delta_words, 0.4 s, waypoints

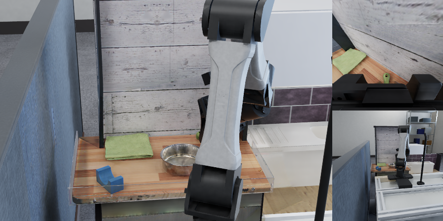R 102 565 1094, -56 50 66, 77 0 64, 41. Camera 582, 0 41 91, 100 0 0

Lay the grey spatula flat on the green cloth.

R left 1 down 4 cw 1 open 1
